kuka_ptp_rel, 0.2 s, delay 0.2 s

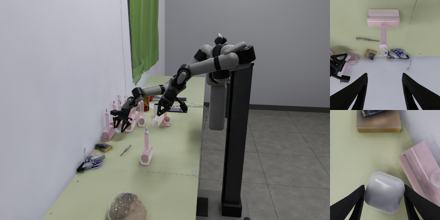R joints -33 -14 -34 -59 -20 50 -42, 573 132 68, 26 42 -87, 90 -44 6, 55. L joints -83 114 -84 -131 -86 -42 -8, 278 360 283, 50 1 -87, -1 100 0, 49. Camera 28 1791 825, 14 -93 -34, -99 -15 0

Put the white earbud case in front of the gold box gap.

R: PTP_REL {A1 1.29, A2 -0.88, A3 0.87, A4 0.00, A5 -2.19, A6 0.03, A7 -0.54}
R: GRIP(44.6)
L: GRIP(50.1)
